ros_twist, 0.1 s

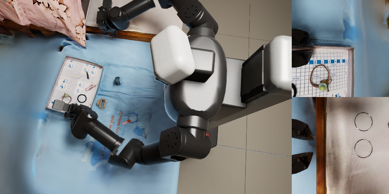R 471 -422 107, 0 -22 -97, -100 -3 0, 26. L 635 121 89, 64 -4 -76, -7 -100 -1, 3. Camera 137 279 1263, 4 -26 -96, -99 -16 0

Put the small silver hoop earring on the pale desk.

right_twist: {linear: {x: -0.004, y: -0.015, z: -0.037}, angular: {x: 0.00, y: 0.00, z: 0.00}}
right_gripper: {position: 0.025}
left_twist: {linear: {x: 0.000, y: 0.000, z: 0.000}, angular: {x: 0.00, y: 0.00, z: 0.00}}
left_gripper: {position: 0.000}
